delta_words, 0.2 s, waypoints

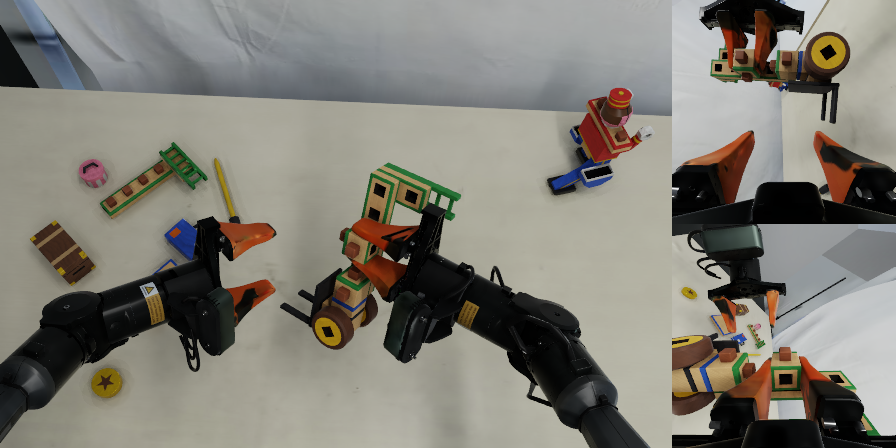R 30 687 328, -82 14 56, 18 -86 48, 31. L -89 749 333, 82 32 48, -7 88 -47, 79. Camera 989, 0 89 46, 100 0 0

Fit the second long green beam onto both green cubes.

R close 31 L left 18 up 5 away 41 tipaway 1 ccw 8 open 1
